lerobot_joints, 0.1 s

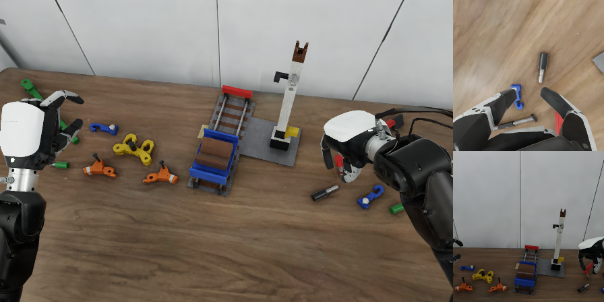R joints -46 -40 28 -1 -41 1 70, 489 -229 113, -22 -21 -95, 76 58 -30, 29, tips -9 130 178, -6 180 173, -12 129 110, -34 125 105, -51 127 109. L joints -12 27 2 -7 52 4 3, 529 297 174, 68 -45 -58, 61 -9 79, 30, tips 53 130 170, 49 182 163, 41 132 105, 62 128 97, 78 128 96. Camera 170 -50 759, 46 6 -88, 12 -99 -1
{"right_j1.pos": -46.2, "right_j2.pos": -40.2, "right_j3.pos": 27.9, "right_j4.pos": -0.6, "right_j5.pos": -40.8, "right_j6.pos": 0.7, "right_j7.pos": 69.5, "right_grip.pos": 29, "right_thumb_x.pos": -8.9, "right_thumb_y.pos": 130.3, "right_thumb_z.pos": 178.3, "right_index_x.pos": -6.0, "right_index_y.pos": 180.2, "right_index_z.pos": 172.6, "right_middle_x.pos": -12.2, "right_middle_y.pos": 129.0, "right_middle_z.pos": 110.3, "right_ring_x.pos": -34.1, "right_ring_y.pos": 125.1, "right_ring_z.pos": 105.0, "right_little_x.pos": -50.8, "right_little_y.pos": 126.9, "right_little_z.pos": 108.9, "left_j1.pos": -11.5, "left_j2.pos": 26.8, "left_j3.pos": 1.9, "left_j4.pos": -6.8, "left_j5.pos": 52.5, "left_j6.pos": 4.3, "left_j7.pos": 2.7, "left_grip.pos": 30, "left_thumb_x.pos": 53.3, "left_thumb_y.pos": 130.2, "left_thumb_z.pos": 170.0, "left_index_x.pos": 48.9, "left_index_y.pos": 182.0, "left_index_z.pos": 163.4, "left_middle_x.pos": 40.7, "left_middle_y.pos": 131.8, "left_middle_z.pos": 105.3, "left_ring_x.pos": 62.2, "left_ring_y.pos": 128.3, "left_ring_z.pos": 97.1, "left_little_x.pos": 77.8, "left_little_y.pos": 127.9, "left_little_z.pos": 95.8}

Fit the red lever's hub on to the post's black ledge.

{"right_j1.pos": -52.1, "right_j2.pos": -41.1, "right_j3.pos": 36.5, "right_j4.pos": 5.3, "right_j5.pos": -41.4, "right_j6.pos": -6.0, "right_j7.pos": 66.6, "right_grip.pos": 27, "right_thumb_x.pos": -8.7, "right_thumb_y.pos": 131.1, "right_thumb_z.pos": 178.1, "right_index_x.pos": -5.9, "right_index_y.pos": 179.5, "right_index_z.pos": 172.5, "right_middle_x.pos": -12.2, "right_middle_y.pos": 129.0, "right_middle_z.pos": 110.3, "right_ring_x.pos": -34.1, "right_ring_y.pos": 125.1, "right_ring_z.pos": 105.0, "right_little_x.pos": -50.8, "right_little_y.pos": 126.9, "right_little_z.pos": 108.9, "left_j1.pos": -11.5, "left_j2.pos": 26.8, "left_j3.pos": 1.9, "left_j4.pos": -6.8, "left_j5.pos": 52.5, "left_j6.pos": 4.3, "left_j7.pos": 2.7, "left_grip.pos": 35, "left_thumb_x.pos": 53.2, "left_thumb_y.pos": 130.5, "left_thumb_z.pos": 169.9, "left_index_x.pos": 48.6, "left_index_y.pos": 181.2, "left_index_z.pos": 163.3, "left_middle_x.pos": 40.7, "left_middle_y.pos": 131.8, "left_middle_z.pos": 105.3, "left_ring_x.pos": 62.2, "left_ring_y.pos": 128.3, "left_ring_z.pos": 97.1, "left_little_x.pos": 77.8, "left_little_y.pos": 127.9, "left_little_z.pos": 95.8}
